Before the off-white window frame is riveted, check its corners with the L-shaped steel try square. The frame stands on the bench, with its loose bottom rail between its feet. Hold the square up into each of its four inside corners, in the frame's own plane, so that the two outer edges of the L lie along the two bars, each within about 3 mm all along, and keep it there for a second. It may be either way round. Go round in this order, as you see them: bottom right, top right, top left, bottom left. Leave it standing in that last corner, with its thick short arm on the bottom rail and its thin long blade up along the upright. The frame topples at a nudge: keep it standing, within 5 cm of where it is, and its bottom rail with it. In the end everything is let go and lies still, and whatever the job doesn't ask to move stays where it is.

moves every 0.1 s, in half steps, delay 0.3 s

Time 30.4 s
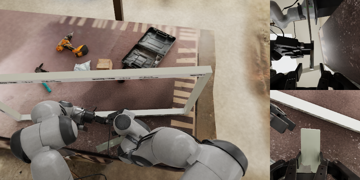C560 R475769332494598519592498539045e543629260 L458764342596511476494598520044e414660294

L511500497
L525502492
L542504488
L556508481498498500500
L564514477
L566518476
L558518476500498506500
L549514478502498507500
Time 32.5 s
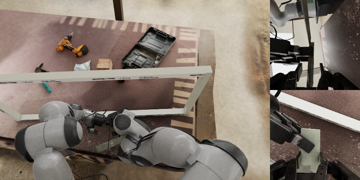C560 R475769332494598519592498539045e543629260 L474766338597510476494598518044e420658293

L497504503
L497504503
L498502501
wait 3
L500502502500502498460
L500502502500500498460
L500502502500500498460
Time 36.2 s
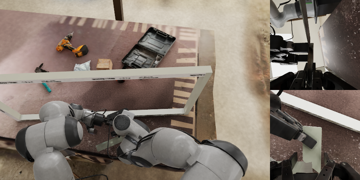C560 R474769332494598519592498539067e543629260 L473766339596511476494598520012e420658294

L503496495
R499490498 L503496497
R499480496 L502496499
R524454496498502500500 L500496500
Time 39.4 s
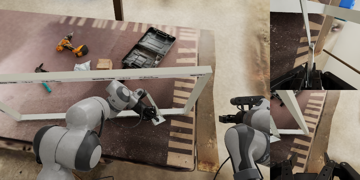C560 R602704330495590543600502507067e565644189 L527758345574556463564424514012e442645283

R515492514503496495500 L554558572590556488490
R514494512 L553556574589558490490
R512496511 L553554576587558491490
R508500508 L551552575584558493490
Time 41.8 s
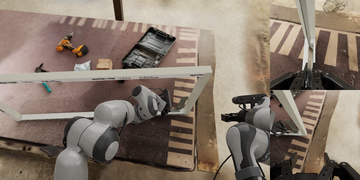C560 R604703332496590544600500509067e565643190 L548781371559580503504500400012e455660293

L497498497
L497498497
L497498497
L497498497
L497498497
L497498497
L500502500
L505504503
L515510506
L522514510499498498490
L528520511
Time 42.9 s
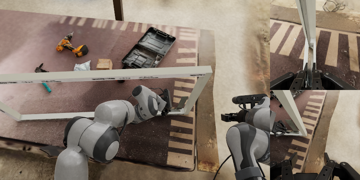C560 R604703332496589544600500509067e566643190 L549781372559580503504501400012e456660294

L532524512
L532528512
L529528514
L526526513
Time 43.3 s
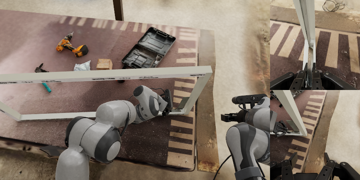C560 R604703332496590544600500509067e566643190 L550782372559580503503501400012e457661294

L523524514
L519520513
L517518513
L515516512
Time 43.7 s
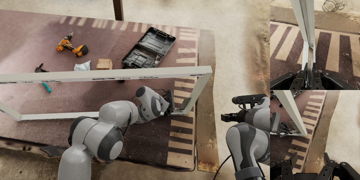C560 R604703332496590544600500509067e566643190 L554785372560580502502501400012e459664295

L514514510
L512512509
L510510509
L510510509
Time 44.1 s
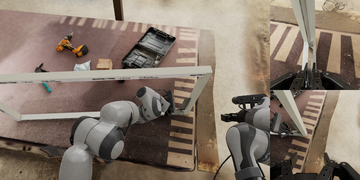C560 R604703332496589544600500509067e566643190 L555786372560580502502501400012e459665296

L510510509
L510510509
L509508506
L507508504
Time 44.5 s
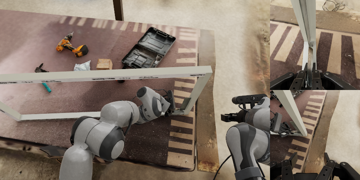C560 R604703332496589544600500509067e566643190 L555786372560580502503501400012e460666296

L508508502
L506508500
L506508500
L506508500
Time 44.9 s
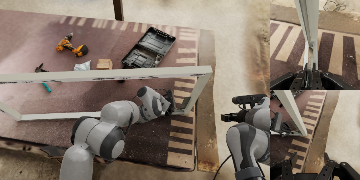C560 R604703332496589544600500509067e566643190 L555786373560580503505500400012e460666296

L506508500
L506508500
L506508500
L506508500
L506508500
L506508500
L506508500
L506508500
L506508500
L506508500
L506508500
L500500498
L494492499501500496490
L484484498500500494490
L474474497500500492490
L452452486491498487490
L432434474481496485490
L430424451463492484490
L435416432450488485490
L445406416434482485490
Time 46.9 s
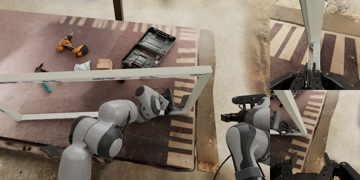C560 R604703332496590544600500509067e566643190 L553785375562578503508498400012e457666297

L455398404423476484490
L462394399416474482490
L466390400414472482490
L471388404412472480490
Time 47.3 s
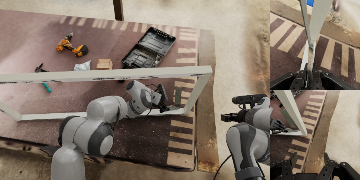C560 R604703332496590544600500509067e566643190 L546776371568572490515472405012e449661296

L479386406410472479490
L488384410409476477490
L495380414408476474490
L502376422408480474490
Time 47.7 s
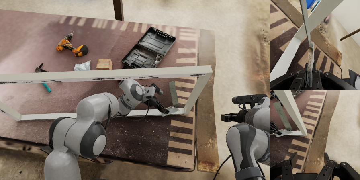C560 R604703332496590544600500509067e566643190 L543764361577558472524434429012e443657294

L506374429406482472490
L507372440407484470490
L509372451405486467490
L508372467406488463490
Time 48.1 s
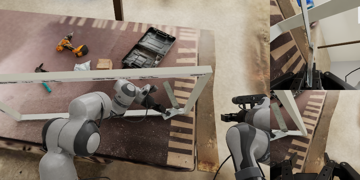C560 R604703332496590544600500509067e566643190 L543750352586533461522407470012e438656294

L505370479405490461490
L501368494405494459490
L498366508408496458490
L494368525411500454490
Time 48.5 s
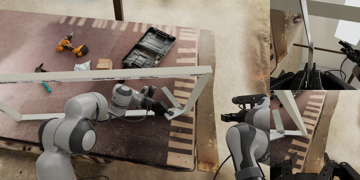C560 R604703332496590544600500509067e566643190 L545735346591502459511402519012e434658296

L488368538411502452490
L484370556414506451490
L482372570416508449490
L481376584422512449490
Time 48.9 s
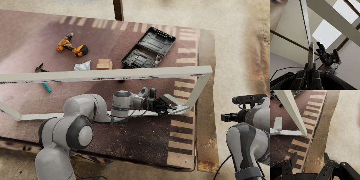C560 R604703332496590544600500509067e566643190 L547722347590473466497418558012e430663299

L482380594426514450490
L481390596438516453490
L484398593445516455490
L484408585457514460490
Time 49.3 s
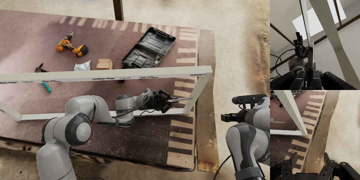C560 R604703332496590544600500509067e566643190 L548707356579441483488458590012e428671303

L487416575464512462490
L489426559473510468490
L489434549480506472490
L488446532489502479490
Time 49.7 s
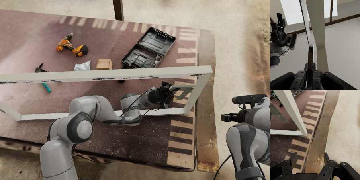C560 R604703332496590544600500509067e566643190 L548697368567426496493488599012e428679306

L484454521496498484490
L482460514499496487490
L481462510501494488490
L482460508503494488490
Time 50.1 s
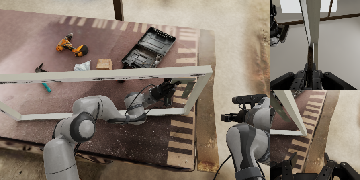C560 R604703332496590544600500509067e566643190 L549692374561421501499500600012e430684308

L482460506503494488490
L486466505502494492490
L491478502503496497490
L495490497
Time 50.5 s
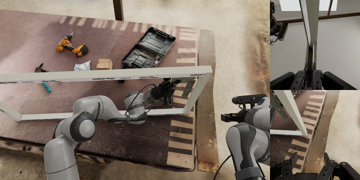C560 R604703332496590544600500509067e566643190 L549692375559420502499501600012e430685308

L497496495
L499500496
L500500494
L501500494
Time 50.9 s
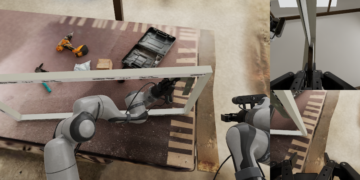C560 R604703332496590544600500509067e566643190 L547688376556417502498501600012e430684308

L501500494
L501502494
L501504494
L501506496
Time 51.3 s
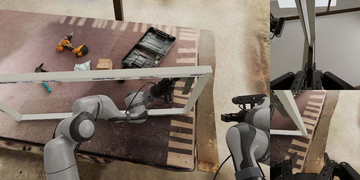C560 R604703332496590544600500509067e566643190 L547687376556417502497500600012e430684308

L500506498
L502504500
hold
hold
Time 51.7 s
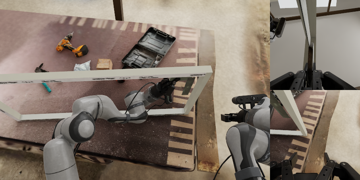C560 R604703332496590544600500509067e566643190 L547687376556417502497500600012e430683308

hold
L507498498
L511494497
L520488495
L526484494500498498490
L530480495
L533478498
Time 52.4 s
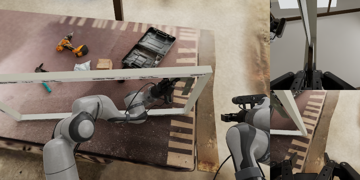C560 R604703332496590544600500509067e566643190 L547687375557418501497500600012e430683308

L530478504
L527478507
L522480510
L520482511
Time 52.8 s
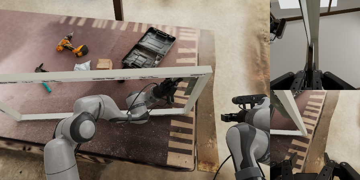C560 R604703332496590544600500509067e566643190 L550685374556417501497499600012e431682308

L515484512
L515486512
L514488512
L511488513
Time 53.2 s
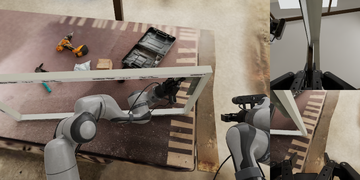C560 R604703332496590544600500509067e566643190 L552683373557418501497499600012e432681307

L511490513
L509492513
L509492513
L509492513
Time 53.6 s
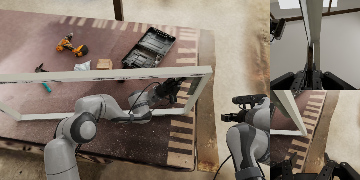C560 R604703332496590544600500509067e566643190 L553682373557418501497499600012e433680307

L507494512
L506494510
L504496509
L504496507
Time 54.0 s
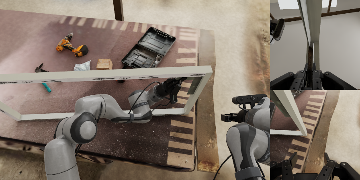C560 R604703332496590544600500509067e566643190 L554682374557418501496499600012e433680307

L503496505
L503496503
L504496501
L504496499
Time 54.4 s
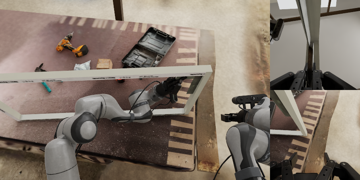C560 R604703332496590544600500509067e566643190 L554681375557418502496499600012e433681307

L503498497
L503498497
L501498496
L501498496
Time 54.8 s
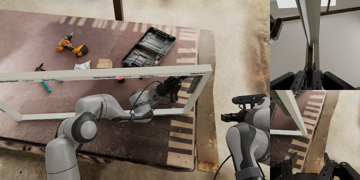C560 R604703332496590544600500509067e566643190 L554681375556417502495500600012e433682308

L499498498
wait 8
L497502497500502502490
L494508499499502504490
L484518498500500506490
L474526497500500508490
L444550477505504514490
L416572458510508517490
L391582426518512517490
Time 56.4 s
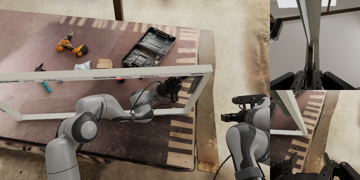C560 R604703332496590544600500509067e566643190 L554681375556417502496500600012e433682308

L376580402525516517490
L364570378531520516490
L358560362537520516490
L350552352544520515490
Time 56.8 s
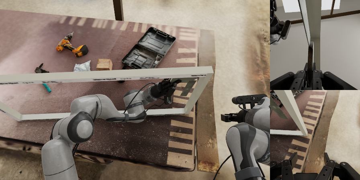C560 R604703332496590544600500509067e566643190 L548686372560420496499495600012e429681307

L345546347545520516490
L343544346544520515490
L343544346544520513490
L345546349542520513490
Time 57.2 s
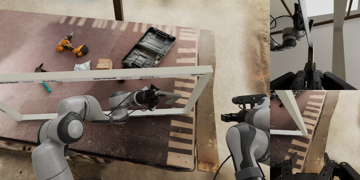C560 R604703332496590544600500509067e566643190 L526695354563428472514475596012e418675303

L344550351542522513490
L343554354540524512490
L341554356538526512490
L339558362534528511490
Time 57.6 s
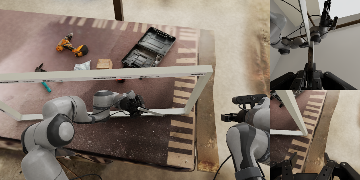C560 R604703332496590544600500509067e566643190 L504701334563442448529455584012e411667297

L338558366532528512490
L334560373528530511490
L331560378526532511490
L327558385522534512490
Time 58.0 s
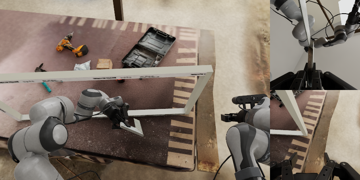C560 R604703332496590544600500509067e566643190 L485709318559459430544444570012e408660292

L326556391520536511490
L321552400515538512490
L318548406512540511490
L314542413507540512490
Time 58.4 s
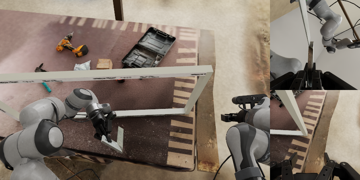C560 R604703332496590544600500509067e566643190 L459722302546481413564440548012e406655286

L312538419505542512490
L310530426501544513490
L309526432498544514490
L308522442496546515490
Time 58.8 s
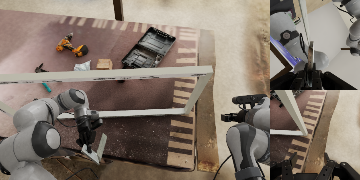C560 R604703332496590544600500509067e566643190 L432732292528496404580445526012e405652284

L308520451494546517490
L310514461492548516490
L310508470487550517490
L312500483483552518490
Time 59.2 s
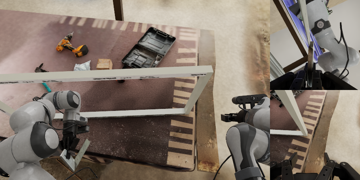C560 R604703332496590544600500509067e566643190 L407737287507501400589455506012e404652283

L316496494480554520490
L324490509476554523490
L330486520473556524490
L338478535469556525490
